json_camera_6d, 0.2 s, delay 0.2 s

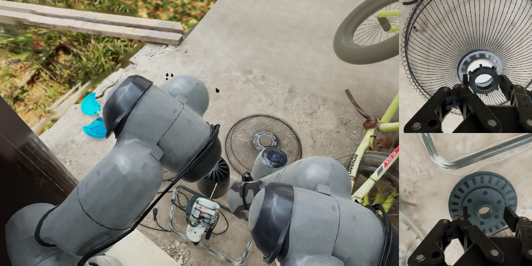R 202 228 1135, 1 49 87, -68 -64 37, 59. L -168 6 1202, 4 41 91, -89 -41 22, 52. Camera 1141, 0 -50 -87
{"right": {"position": [0.202, 0.228, 1.135], "rotation": [-0.734, 0.597, -0.323, -0.679, -0.636, 0.366], "gripper": 0.059}, "left": {"position": [-0.168, 0.006, 1.202], "rotation": [-0.460, 0.817, -0.348, -0.887, -0.405, 0.222], "gripper": 0.052}}

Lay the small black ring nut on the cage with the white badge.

{"right": {"position": [0.204, 0.232, 1.144], "rotation": [-0.733, 0.601, -0.319, -0.680, -0.634, 0.368], "gripper": 0.059}, "left": {"position": [-0.166, 0.016, 1.221], "rotation": [-0.456, 0.822, -0.342, -0.888, -0.397, 0.230], "gripper": 0.012}}
